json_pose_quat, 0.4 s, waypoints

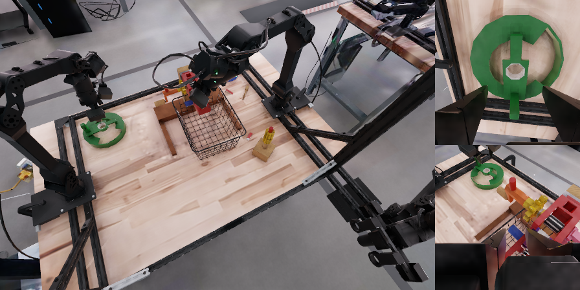R 33 -59 272, 51 48 -71, 71 -71 2, 20. L 236 295 118, 4 18 -98, -100 -7 -5, 61. Camera -445 102 774, 44 -23 -87, -46 -89 1
{"right": {"position": [0.033, -0.059, 0.272], "rotation": [0.134, -0.853, -0.359, -0.353], "gripper": 0.020}, "left": {"position": [0.236, 0.295, 0.118], "rotation": [0.079, -0.730, 0.677, 0.045], "gripper": 0.061}}

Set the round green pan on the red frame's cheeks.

{"right": {"rotation": [0.134, -0.853, -0.359, -0.354], "gripper": 0.019}, "left": {"position": [0.234, 0.330, 0.096], "rotation": [0.093, -0.727, 0.674, 0.093], "gripper": 0.062}}
